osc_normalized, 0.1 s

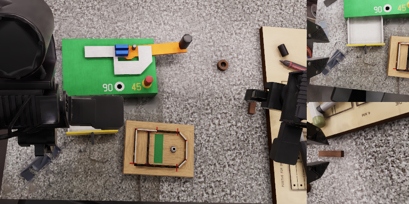R 480 -263 35, 26 3 -97, -13 99 0, 34. L 228 158 127, 1 0 -100, -94 -34 0, 30. Camera 142 55 866, 28 -9 -96, 30 -94 18

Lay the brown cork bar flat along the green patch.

[0.001, 0.000, -0.018, 0.000, 0.000, 0.000, 0.34, 0.000, 0.000, 0.000, 0.000, 0.000, 0.000, 0.41]
